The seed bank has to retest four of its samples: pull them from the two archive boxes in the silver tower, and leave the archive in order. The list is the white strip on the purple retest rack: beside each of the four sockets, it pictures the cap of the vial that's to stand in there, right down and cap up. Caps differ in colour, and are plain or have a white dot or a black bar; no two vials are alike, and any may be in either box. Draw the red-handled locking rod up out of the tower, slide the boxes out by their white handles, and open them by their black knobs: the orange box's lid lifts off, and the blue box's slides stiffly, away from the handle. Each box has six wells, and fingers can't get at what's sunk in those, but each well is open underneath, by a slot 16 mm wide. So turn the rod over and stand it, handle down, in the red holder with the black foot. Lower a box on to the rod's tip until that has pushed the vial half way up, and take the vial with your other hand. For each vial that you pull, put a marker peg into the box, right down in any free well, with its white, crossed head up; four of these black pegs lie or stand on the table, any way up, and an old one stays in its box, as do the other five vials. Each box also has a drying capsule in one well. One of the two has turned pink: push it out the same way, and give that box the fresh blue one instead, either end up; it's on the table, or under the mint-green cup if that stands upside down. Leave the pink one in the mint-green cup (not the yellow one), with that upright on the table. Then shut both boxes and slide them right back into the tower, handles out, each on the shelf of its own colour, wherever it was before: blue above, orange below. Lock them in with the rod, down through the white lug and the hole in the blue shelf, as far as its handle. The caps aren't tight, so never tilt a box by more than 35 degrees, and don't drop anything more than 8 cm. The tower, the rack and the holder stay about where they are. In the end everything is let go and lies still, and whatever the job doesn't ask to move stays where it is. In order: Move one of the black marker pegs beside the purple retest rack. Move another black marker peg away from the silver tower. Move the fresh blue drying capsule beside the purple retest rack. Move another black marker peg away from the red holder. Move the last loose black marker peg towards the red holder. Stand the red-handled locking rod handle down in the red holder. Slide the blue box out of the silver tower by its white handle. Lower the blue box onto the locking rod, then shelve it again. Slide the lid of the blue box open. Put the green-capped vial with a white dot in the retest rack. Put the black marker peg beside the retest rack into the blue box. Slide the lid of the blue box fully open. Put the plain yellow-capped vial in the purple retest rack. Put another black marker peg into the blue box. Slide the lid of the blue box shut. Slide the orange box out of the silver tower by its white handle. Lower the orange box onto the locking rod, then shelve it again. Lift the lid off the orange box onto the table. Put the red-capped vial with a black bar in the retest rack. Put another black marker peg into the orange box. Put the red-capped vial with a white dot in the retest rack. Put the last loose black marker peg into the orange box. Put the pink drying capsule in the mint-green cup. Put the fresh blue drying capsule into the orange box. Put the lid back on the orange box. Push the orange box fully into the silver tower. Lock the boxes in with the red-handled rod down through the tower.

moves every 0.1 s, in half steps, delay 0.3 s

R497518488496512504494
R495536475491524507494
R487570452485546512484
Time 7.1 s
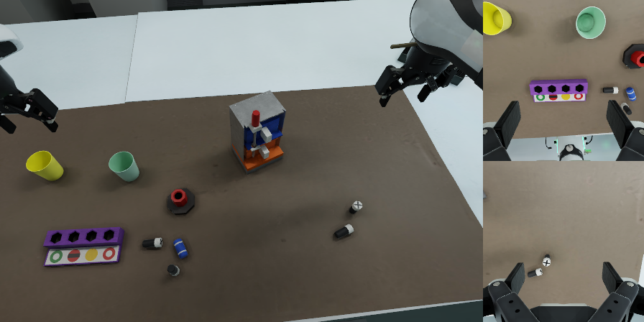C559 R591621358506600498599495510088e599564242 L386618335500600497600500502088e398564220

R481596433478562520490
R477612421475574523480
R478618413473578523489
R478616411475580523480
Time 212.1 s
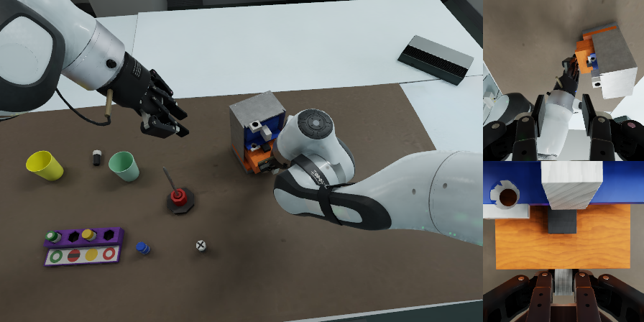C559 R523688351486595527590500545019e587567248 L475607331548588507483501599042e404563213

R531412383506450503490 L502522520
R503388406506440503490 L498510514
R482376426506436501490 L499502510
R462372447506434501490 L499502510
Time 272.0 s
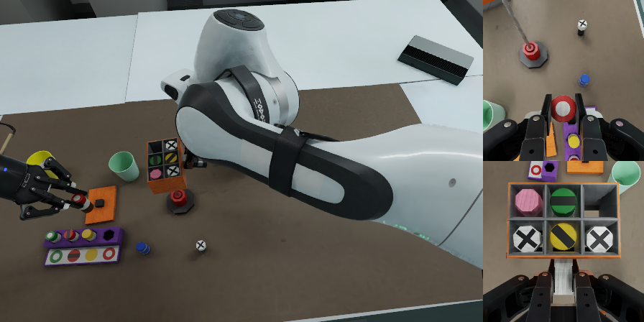C559 R466634329464593491481502598019e575571250 L408647304559581501501501400027e395562190

R482516550 L482630496
R490510531 L488598503
R496506522 L491576507
R500504518 L495546509
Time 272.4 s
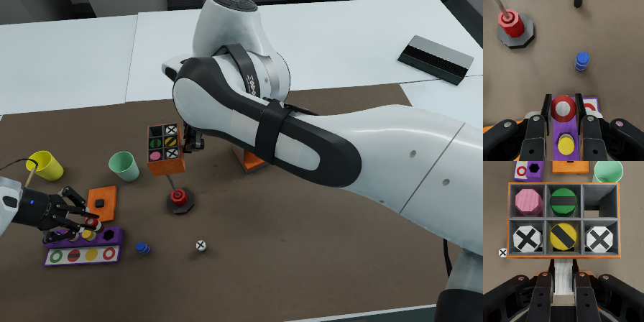C559 R463636338464593490482503598019e570576257 L405670300558581502500502400027e395562195

R500506518 L497524510
R498510516 L497510510
R496510514 L497504510
R497508510 L497504510
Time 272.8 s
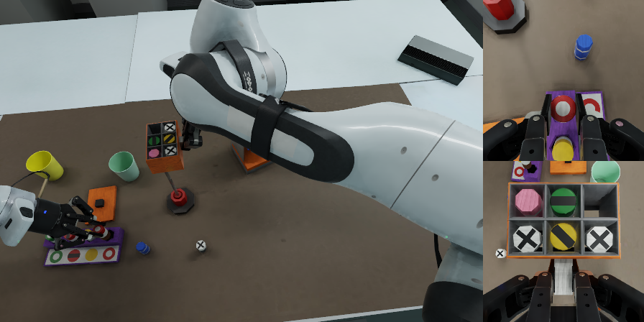C559 R463635339465593491482503598019e569578258 L404679299558582501500501400027e394562200

R500504504 L497504510
L499504508
R502496496 L499504508
R502494496 L499504506
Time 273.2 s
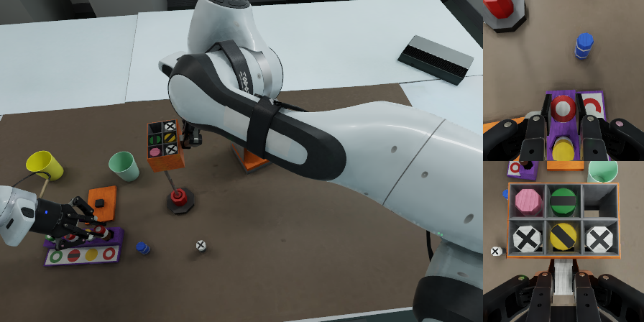C559 R462637341466594492481502598019e568579260 L404679300558582501501501400027e394562201

R502496496 L499502506
R502498496 L499500506
R502498496
R502500496
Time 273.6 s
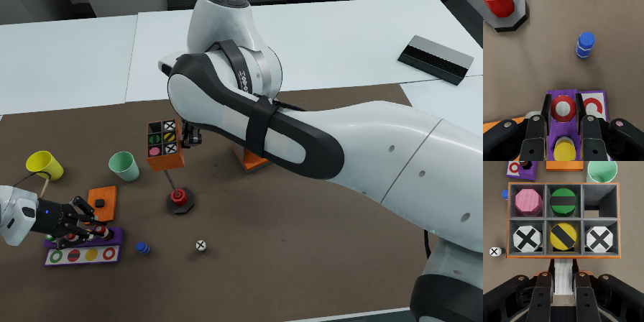C559 R462636341466594492481502598019e568579260 L404680300558582501501501400027e394562202

R502500496
R502500496
R504500496 L500498496
R504500496 L500498496
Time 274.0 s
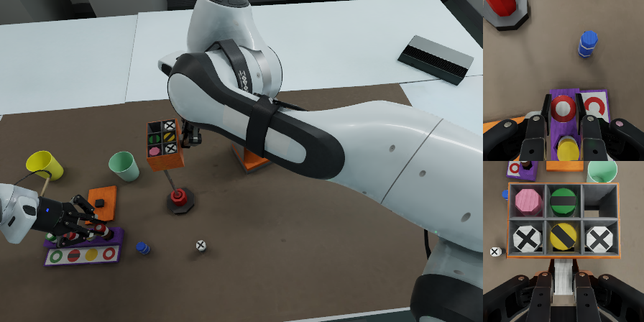C559 R462636341466594492481502598019e568579260 L403680301557582501501501400027e394562203

R504500496 L500498496
R504500496 L500498496
R504500496 L500498496
R504500496 L500498496
R502500496 L500498496
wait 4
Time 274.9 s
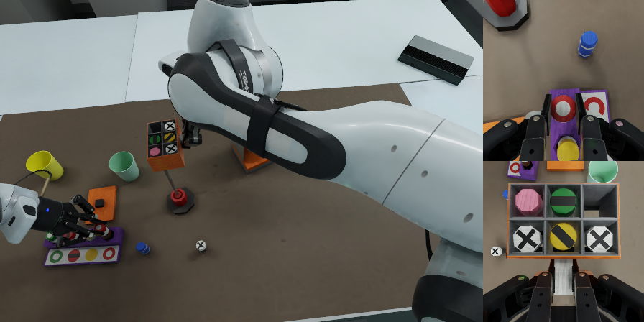C559 R463636341466594491481502598019e568579260 L403680301557582501501501400027e394562203

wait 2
L498500498506500501490
L498502498512500503490
L498504498514500504490
L500506496514498504490
L503506494512498503490
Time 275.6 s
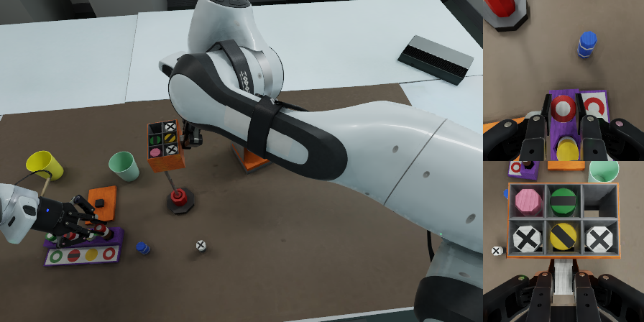C559 R463636341466594491481502598019e568579259 L403680301557582501500502400027e394562202

L503506494508498503490
L502502496506498503490
L504500498
L504498498
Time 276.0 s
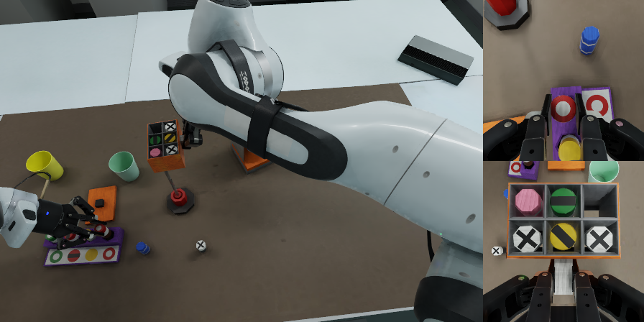C559 R463636341466594491481502598019e568579259 L403682301557582504500506400027e394562201

L504498498
L504498498
L504498498
L504498498
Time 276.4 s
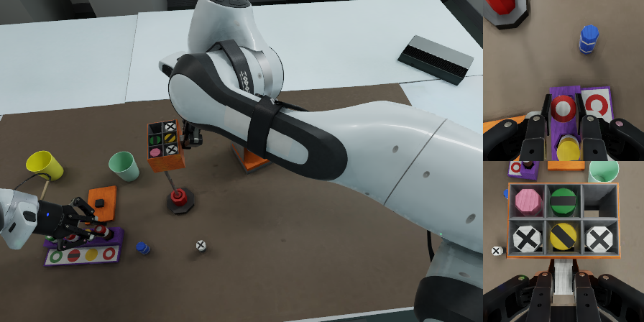C559 R463636341466594491481502598019e568579259 L403682301556582505500506400027e394562201

L504498498
hold
hold
hold
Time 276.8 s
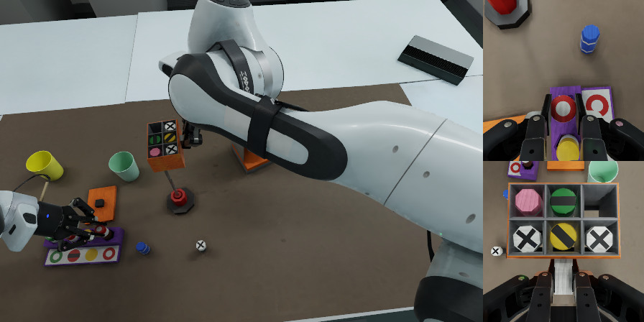C559 R463636341466594492481502598019e568579259 L403682300556583507500508400027e394562199

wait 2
L500504502
L500506502
L500508500
L500512500
L498514500
L498516500
L496516500
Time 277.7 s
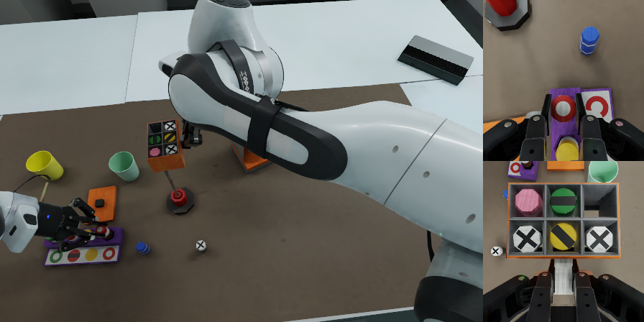C559 R463636341466594492481502598019e568579259 L404682300556583507500508400027e395562199

L496518500
L496518502
L496520502
L497524506
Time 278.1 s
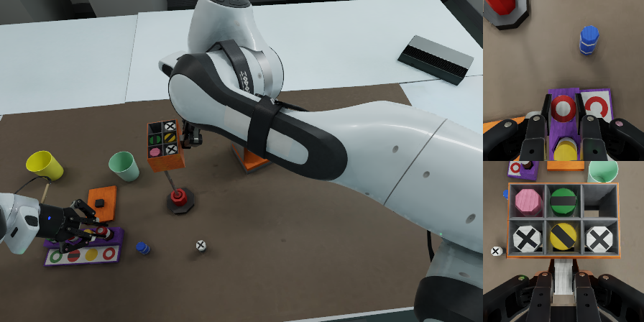C559 R463636341466594492481502598019e568579259 L404683300556583507501508400027e395562199

L497528508
L497528506
L497532506
L498536504
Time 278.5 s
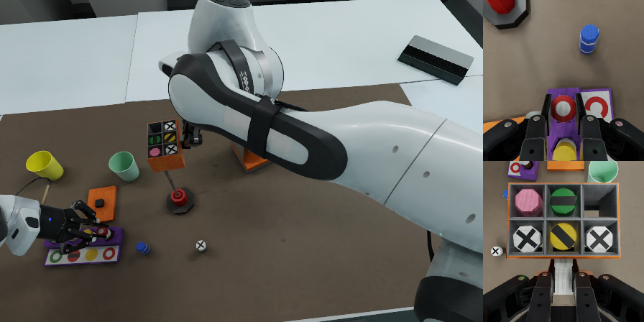C559 R463636341466594492481502598019e568579259 L404683300556583508501509400027e395562199

L498536504
L498536504
L500500500500500500490
hold
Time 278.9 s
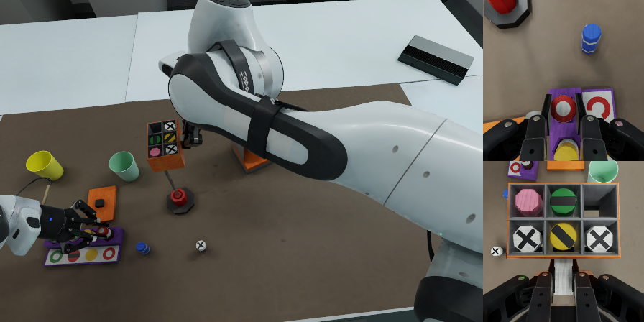C559 R463636341466594492481502598019e568579259 L404684300556583509501510400027e394562199

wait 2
L500496500
L500492500
L500486500
L500482500
L498480500
L496480498
L496486496
L497492494
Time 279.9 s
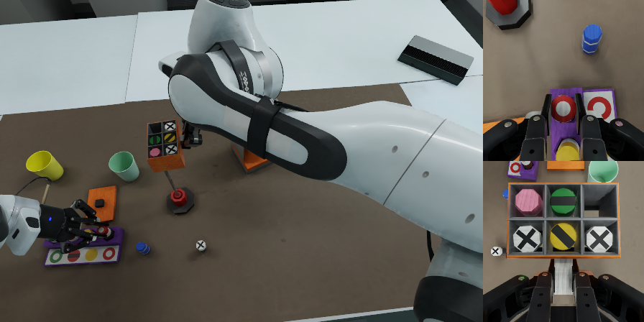C559 R462636341466594492481502598019e568579259 L404683301556582510501511401027e395562199

L497496494
L497496492
L497496492
L497496492
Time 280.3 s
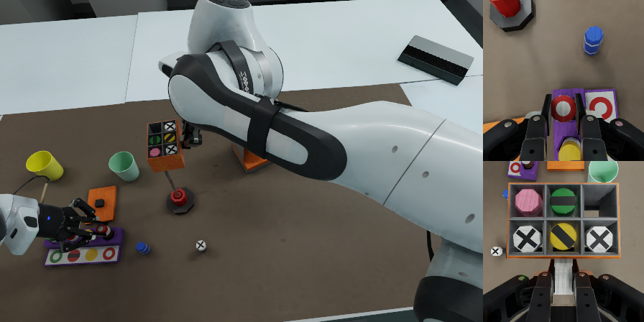C559 R462636341466594492481502598019e568579259 L404682301556582510501512401026e395562198

L497496492
L495496493
L495496493
L493496495
L494496499
L494498499
L496498502
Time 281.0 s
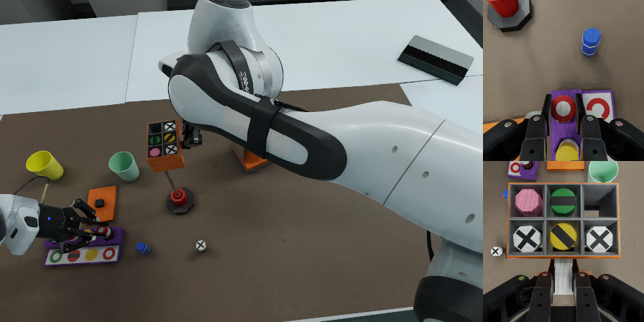C559 R462636341466594492481502598019e568579259 L404682300556582509501510400026e395562197

hold
hold
hold
hold
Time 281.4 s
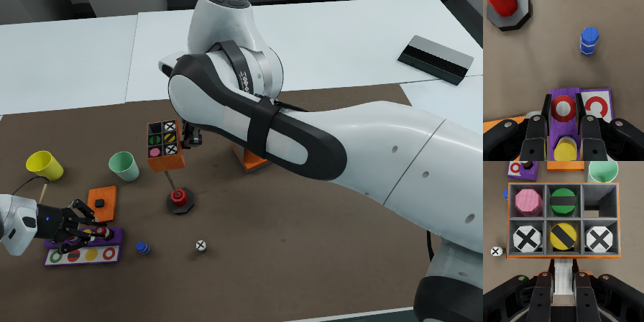C559 R462636341466594492481502598019e568579259 L403681300556583509501510400026e394562197

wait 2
L500506500
L500508500
L500512500
L500514500
L498518500
L498520498
L498524498
L498526498
L500528498
L500530502
L502534504
L501538508
L501538510
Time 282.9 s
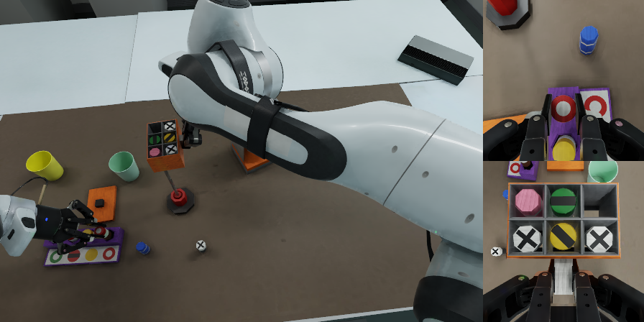C559 R462636341466594492481502598019e568579259 L403682299556582509502509400026e394562197

L503540512
L503542512
L503542512
L503542512
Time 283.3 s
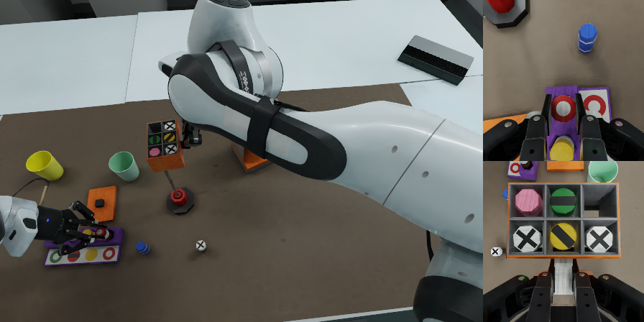C559 R462636341466594492481502598019e568579259 L403683299556583508502509400026e394562198

L503542510
L501538508
L501534506
L501520506
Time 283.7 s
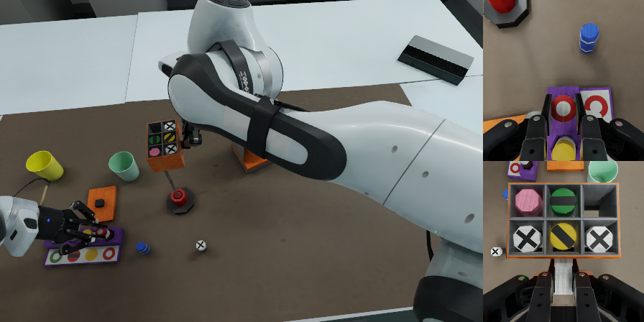C559 R462636341466594492481502598019e568579259 L403684300556582509502510401026e394562200

L502504504
L500500500500500500490
hold
hold
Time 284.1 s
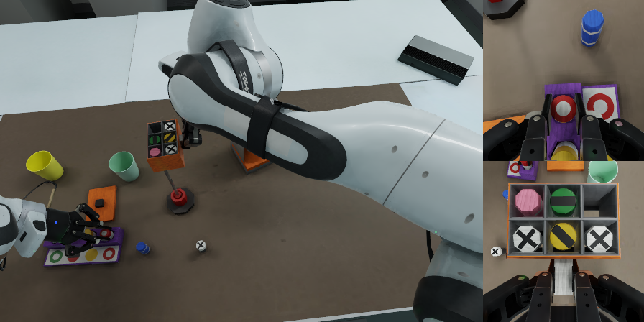C559 R462636341466594492481502598019e568579259 L403689300555583508501509400026e394562204

hold
L500500500500500500514
L500500500500500500514
L500500500500500500514
L500498500500500500507
L502494500
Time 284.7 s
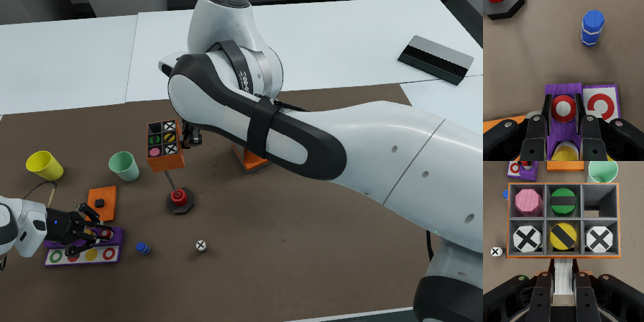C559 R462636341466594492481502598019e568579259 L403689300555583508501509400033e394562204

L502490502
L502470502
L502450502
L527436497500504500500
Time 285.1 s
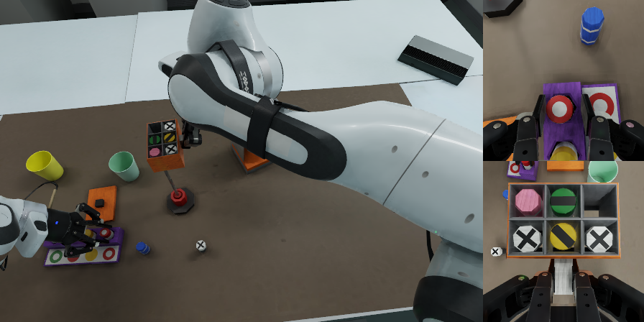C559 R462636341466594492481502598019e568579259 L403690300555583508501508400040e394562204

L552426488498508500500
L599436477496514502500
L634450469493518505500
L659466464491522507500
L668476459491524507500
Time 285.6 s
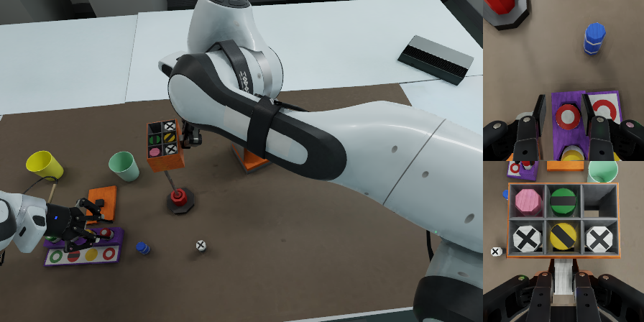C559 R462636341466594492481502598019e568579259 L409684301557582507498509400040e395562202

L666482458493524507506
L661480464495522506506
L660478472495520506505
L662478476495520506500
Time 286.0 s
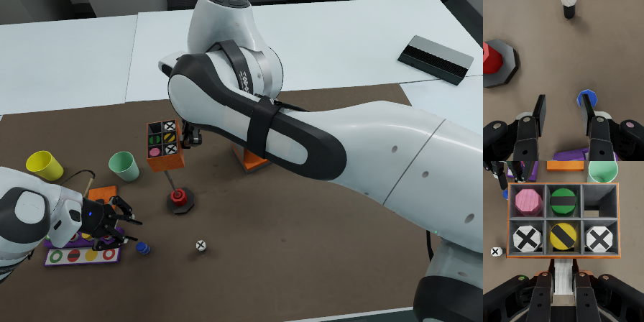C559 R462636341466594492481502598019e568579259 L434681297555583495484505401040e397562199

L653488483493520505500
L646500488493518505500
L601528497494512503500
L560550505494504501500
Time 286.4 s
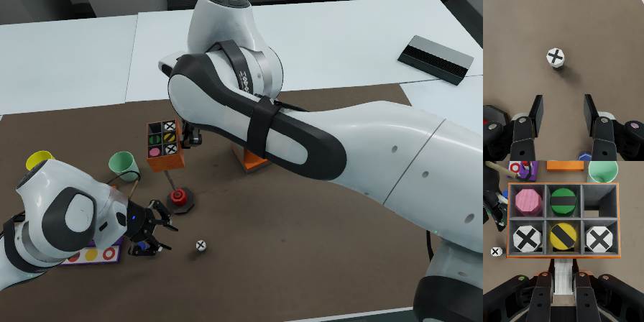C559 R462636341466594492481502598019e568579259 L458677292552584487471503404046e400562201

L525546507
L507530507
L505510507
L505496507
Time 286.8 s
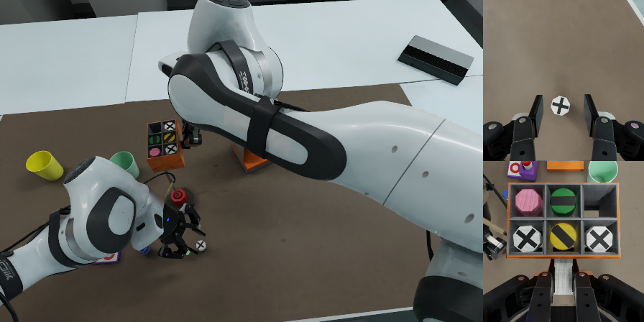C559 R462636341466594492481502598019e568579259 L470682291550585483466501406046e403562206

L506492505
L504494502
hold
hold
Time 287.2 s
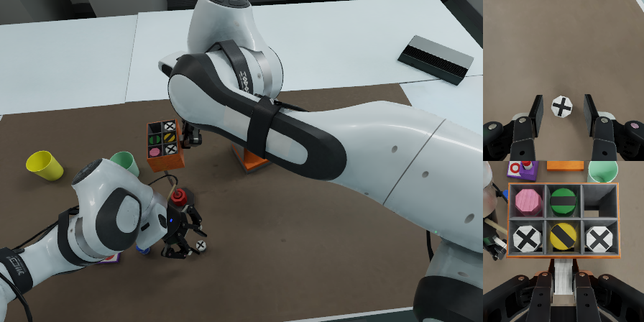C559 R462636341466594492481502598019e568579259 L471684292550585483466500406046e404562209

hold
hold
L500518498
L500536496
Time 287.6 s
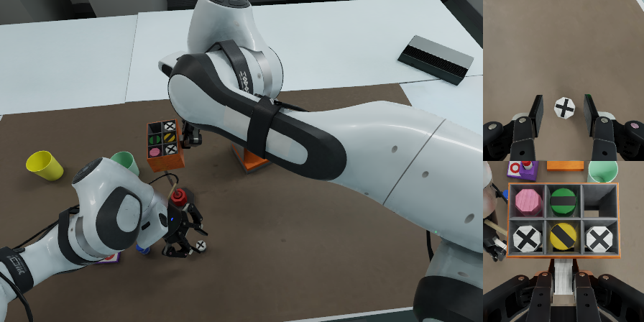C559 R462636341466594492481502598019e568579259 L471683292550585483467501406046e404562209

L500552496
L498564498500502502500
L496552498
L496536500
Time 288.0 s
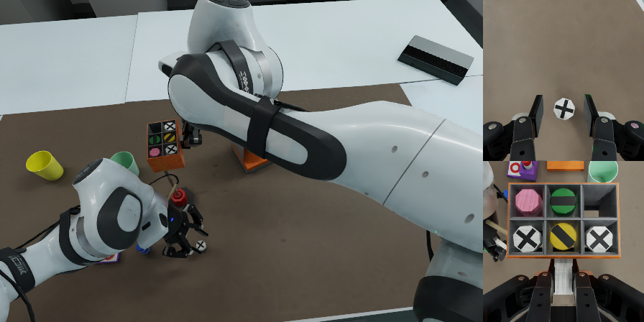C559 R462636341466594492481502598019e568579259 L471685291551584482467500406046e405563211

L496518500
L498508502
L498504502
L498504502
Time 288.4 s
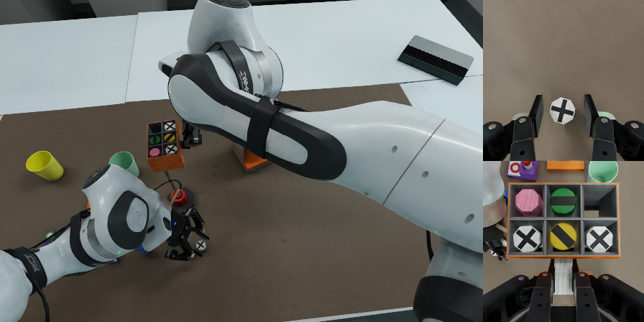C559 R462636341466594492481502598019e568579259 L471691291550584480466498406046e407563215

hold
L500504498
L500504496500500502460
L500504496500500502460
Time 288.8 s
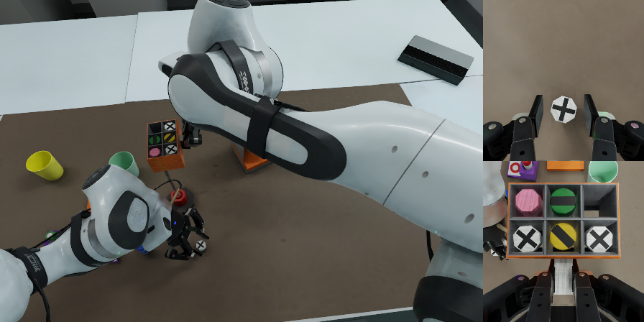C559 R462636341466594492481502598019e568579259 L471691292550585482466500406046e407563215

L500502496500500502460
L500502498500500502472
L498500498500500502474
L498500498500500502474
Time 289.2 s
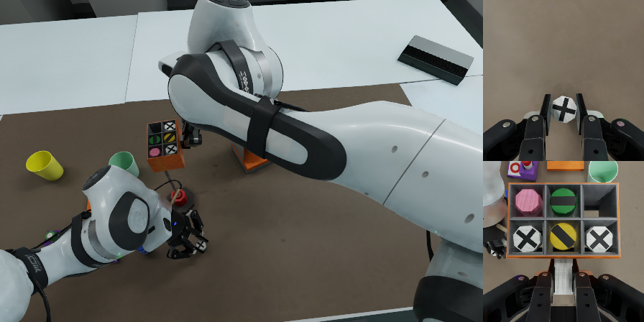C559 R462636341466594492481502598019e568579259 L471692292550585482466500406026e407563215

L498500498498500500474
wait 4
L498480498
L498460498
L496430500
L496402504
L493360511
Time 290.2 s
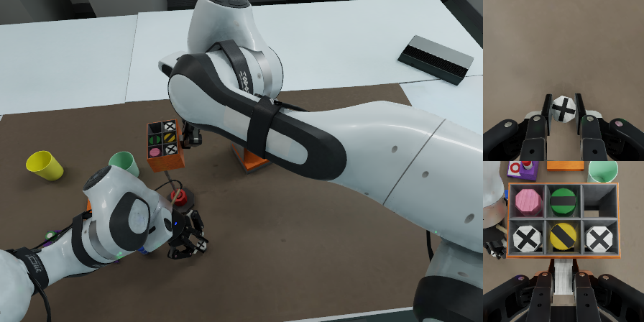C559 R462636341466594492481502598019e568579259 L471692291550585481466499406026e406563214

L488332515
L484312518
L480306520
L478308520
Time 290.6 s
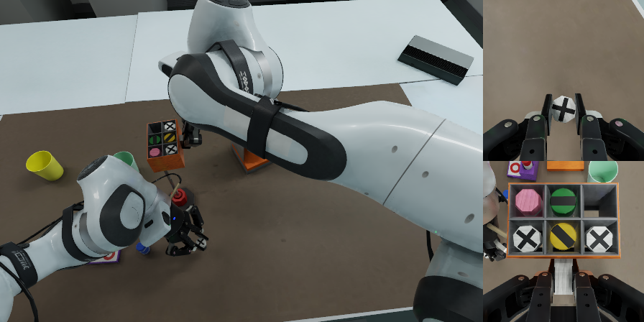C559 R462636341466594492481502598019e568579259 L472678292550584480466498406026e404562208

L478314520
L478318520
L479320522
L474326537
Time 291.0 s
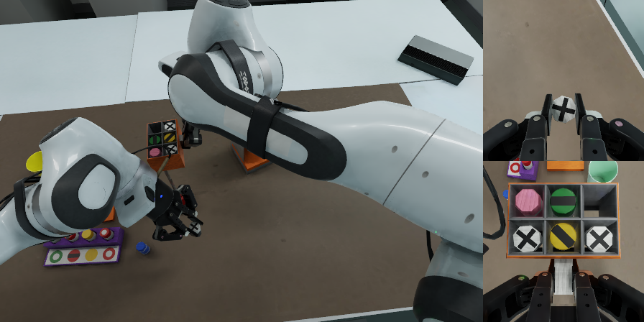C559 R462636341466594492481502598019e568579259 L471651294551584480466499406026e400562199

L468332553
L452356587
L442382618
L436420652499500506490
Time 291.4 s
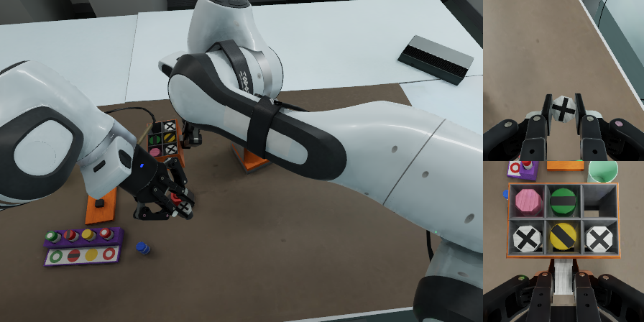C559 R462636341466594492481502598019e568579259 L469625297551584481466500406026e399562197

L434450672
L435478682497502506490
L433496684
L434506672500504504490
